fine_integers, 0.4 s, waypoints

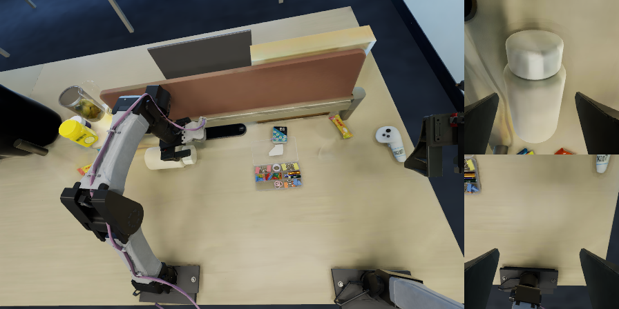R 273 -348 315, 46 3 -89, 4 -100 -2, 87. L 424 276 124, 0 -19 -98, -100 -7 1, 85. Camera 149 -11 715, 37 14 -92, -1 -99 -15
27304,-34822,31504,-30287,-520,-7323,8665,42445,27573,12433,21939,-20483,1953,8468

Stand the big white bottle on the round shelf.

27260,-34797,31525,-30234,-486,-7480,8650,42391,27513,10012,21719,-20813,1624,8578
